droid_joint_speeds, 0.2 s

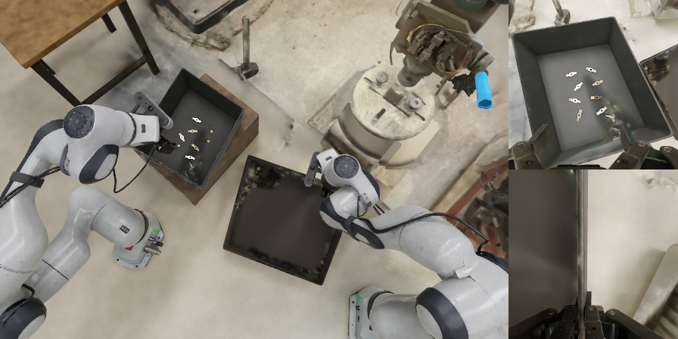R joints 24 -1 16 -145 -14 149 -36, 375 -173 135, 16 -2 -99, 99 -3 16, 5. L joints -14 -71 -3 -157 -4 108 13, 280 381 415, 36 -14 -92, -46 -89 -5, 88. Camera -18 -6 1343, 28 9 -95, 30 -95 0

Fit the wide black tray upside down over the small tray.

[0.07, -0.51, 0.15, -0.24, -0.16, -0.06, 0.32, 1.00, -0.22, 0.08, -0.14, 0.14, -0.13, -0.13, 0.04, 0.00]
